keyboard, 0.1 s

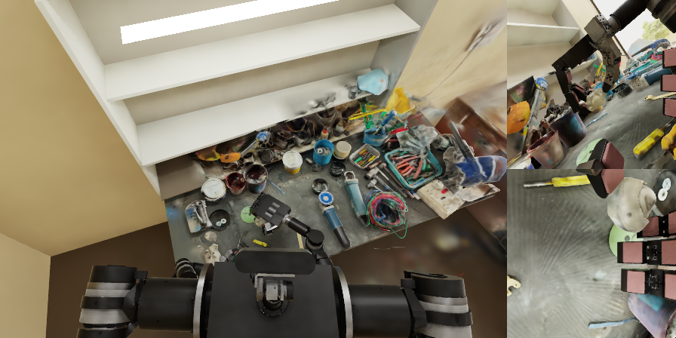R 14 1334 563, -80 55 -23, -8 28 96, 44, tips -28 91 160, -19 156 182, -38 153 136, -34 173 110. L -77 1356 419, 15 80 58, -97 24 -9, 94, tips -27 -95 161, 13 -195 197, 5 -218 172, 4 -235 141. Camera 1467, -2 84 55, 100 2 0

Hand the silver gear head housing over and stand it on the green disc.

R> a11 r1 s7 e2 x1 L> thumb -1 1 1
